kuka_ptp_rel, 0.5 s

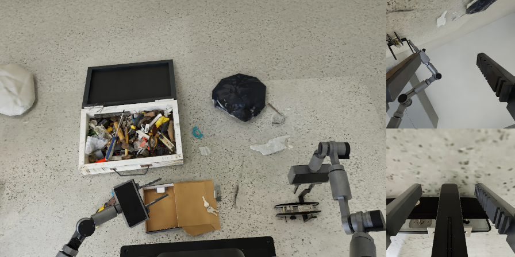R joints 141 -62 -117 -39 37 99 -6, 390 -474 56, -23 1 -97, 0 -100 -1, 56. L joints -74 -72 116 -114 -70 35 -90, 384 125 232, 47 -85 -25, 84 34 41, 60. Camera 15 8 1428, 46 -1 -89, -5 -100 -1

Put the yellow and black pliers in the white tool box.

R: PTP_REL {A1 3.08, A2 -0.30, A3 -0.15, A4 1.26, A5 -0.41, A6 2.00, A7 -0.36}
R: GRIP(92.0)
L: GRIP(59.8)
